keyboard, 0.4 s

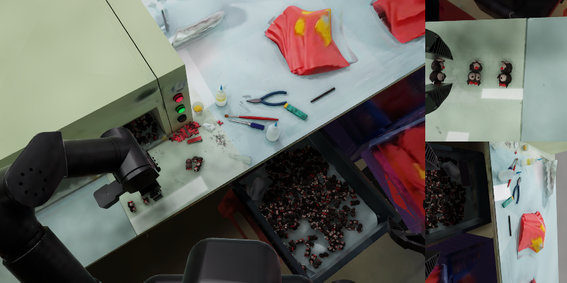R 454 941 207, -30 58 76, 92 -2 38, 94. L -191 1102 300, 7 100 3, -55 1 84, 31. Camera 1142, -1 92 38, 100 2 0

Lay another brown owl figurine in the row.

L> a2 s3 e1 x11
